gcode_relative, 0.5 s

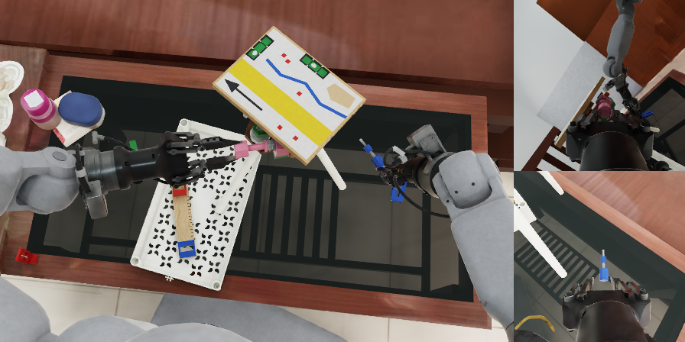R 558 -95 49, 23 36 -90, 87 -49 3, 35. L 375 156 314, 60 -80 -9, -54 -31 -78, 26. Camera 120 -5 1193, 26 12 -96, 43 -90 0

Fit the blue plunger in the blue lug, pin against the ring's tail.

T1 G91 G1 X0.9 Y0.0 Z-0.5 A-0.3 B0.5 C-0.3 S35.7
T2 G91 G1 X0.0 Y0.0 Z0.0 A0.0 B0.0 C0.0 S0.0
